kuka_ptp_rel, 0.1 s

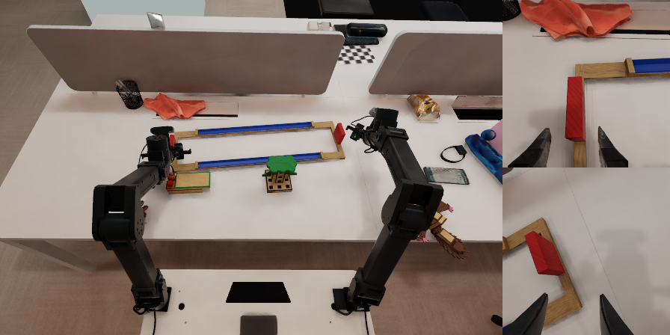R joints -10 116 98 -30 -2 16, 540 -396 133, 65 -9 -76, -36 -91 -20, 40. L joints 4 106 63 9 -4 -2, 510 330 89, 81 9 -59, 11 -99 0, 41. Camera -93 41 915, 53 -2 -85, 0 -100 2

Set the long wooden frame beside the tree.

R: PTP_REL {A1 0.18, A2 0.14, A3 -1.18, A4 2.85, A5 -1.28, A6 -3.21}
R: GRIP(40.3)
L: GRIP(41.7)
